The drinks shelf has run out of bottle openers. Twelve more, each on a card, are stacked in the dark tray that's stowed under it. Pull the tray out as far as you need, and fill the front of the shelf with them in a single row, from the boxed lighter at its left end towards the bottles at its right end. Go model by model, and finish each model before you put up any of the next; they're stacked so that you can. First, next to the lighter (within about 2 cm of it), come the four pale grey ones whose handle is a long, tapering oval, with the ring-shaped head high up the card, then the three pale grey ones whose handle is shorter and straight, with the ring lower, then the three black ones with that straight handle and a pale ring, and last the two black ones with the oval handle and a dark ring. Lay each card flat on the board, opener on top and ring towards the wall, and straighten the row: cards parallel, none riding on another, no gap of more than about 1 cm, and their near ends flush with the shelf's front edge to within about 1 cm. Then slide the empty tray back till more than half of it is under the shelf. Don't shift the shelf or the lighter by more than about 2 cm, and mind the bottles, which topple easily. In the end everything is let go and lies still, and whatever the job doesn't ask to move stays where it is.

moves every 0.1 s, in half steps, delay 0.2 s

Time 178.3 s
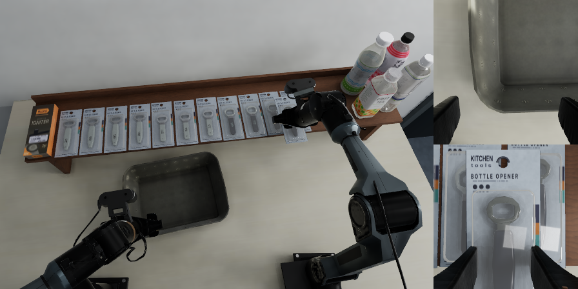C563 R562682365496592539599499513046 L450692288496595531599499517084

R546500530500500502504 L567514485496496500500
R555500536 L581516484
R544500529500500502490 L567514489498498498500
R536500525 L561514487498496498500
R529498520498498502504 L555512488498498498500
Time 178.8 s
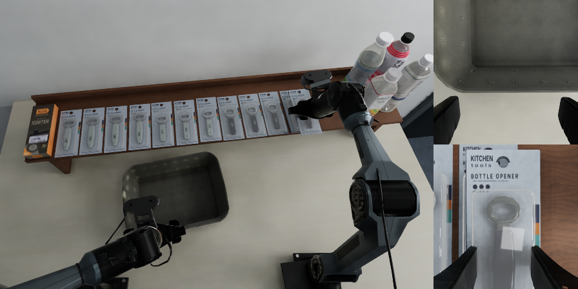C563 R575682372497592539599499511046 L463696284494596527598501519084

R527498518 L553512488496498498500
R521498516498498502490 L545510489
R513500511 L537508489
R509500509500498502504 L531506490
R507500509 L527506492498498500500
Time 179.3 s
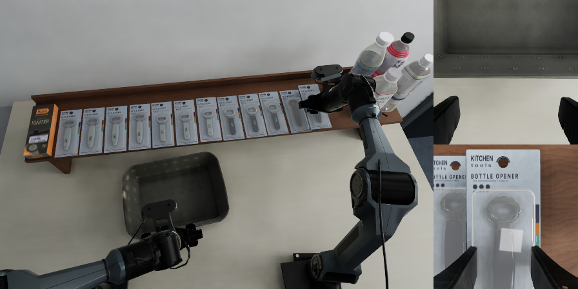C563 R582682377498592539599498511046 L472699282494597525598500520084

R507498509500498504490 L525506494
R507498509 L523506494
R508498507500498504504 L521506494
R506498506 L521506494498498498500
R502498506500498502490 L518504495
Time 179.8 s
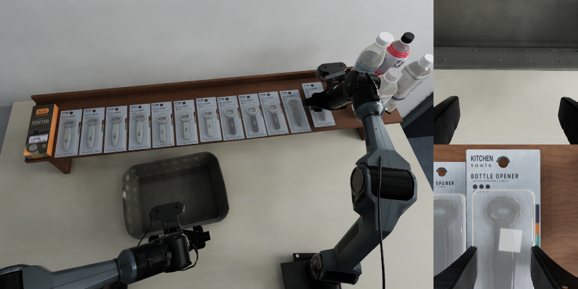C563 R586683379498592539599498511046 L477700280494597525598501521084

R496498502 L514502497
R494498500500498504504 L508502497
R494500500 L506502496
R492498499498498502490 L506502498
R492498499 L506502498
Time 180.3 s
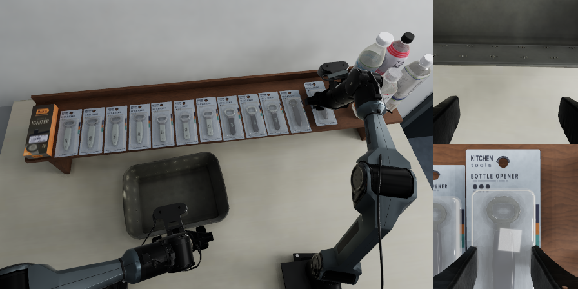C563 R587683380498592539599498511046 L478700280495597524598500522084

R492498499500498502504
R492500499
R494500500
R496500500500500500490
hold
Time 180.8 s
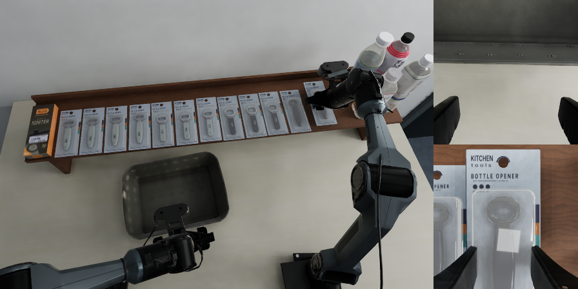C563 R587682380497592539599499511046 L479700280495597524598500522084

R500500500500500500504
R502522498498500500500
R502542498496500502490
R502550500
R502550502496500502504
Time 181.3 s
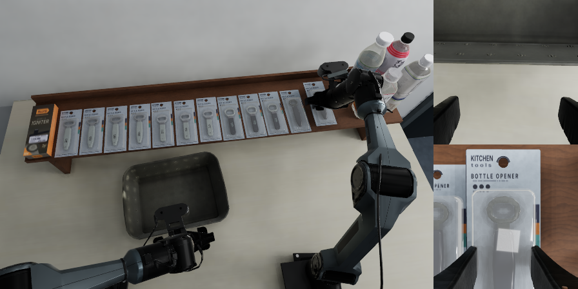C563 R587683380496592538599499511046 L479700280495597524598500522084

R502532502
R502516502500500500490
R504506502 L498528502
R504504502500500500504 L498556502500500502500
R502504502 L496576502
